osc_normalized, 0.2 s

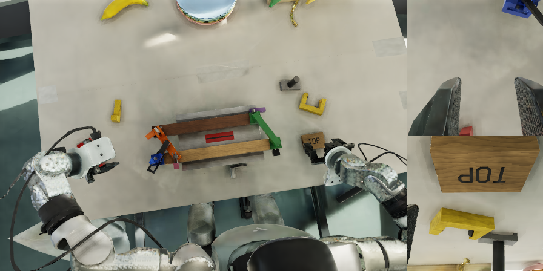R 246 -241 52, 51 3 -86, -5 100 0, 78. L 250 314 163, 15 -48 -87, -96 -29 0, 31. Camera 176 101 833, 16 -2 -99, -10 -99 0

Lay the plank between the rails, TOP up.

[0.040, 0.002, -0.066, 0.002, -0.001, 0.000, -0.95, 0.000, 0.000, 0.000, 0.000, 0.000, 0.000, 0.22]
